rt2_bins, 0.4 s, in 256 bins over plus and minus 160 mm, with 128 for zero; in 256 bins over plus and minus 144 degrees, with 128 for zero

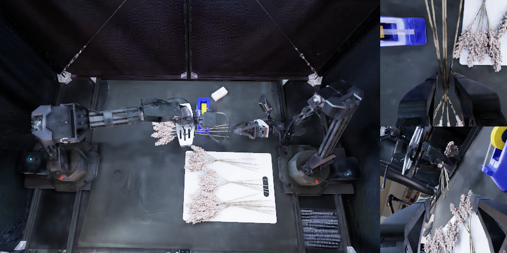R 134 -179 123, -3 100 4, 50 5 -87, 54. L 118 -8 122, 2 -24 -97, -100 -6 -1, 15. Camera -168 -18 971, 34 1 -94, 2 -100 0

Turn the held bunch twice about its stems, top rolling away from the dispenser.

0 127 153 129 127 144 129 93 128 128 128 128 128 128 255
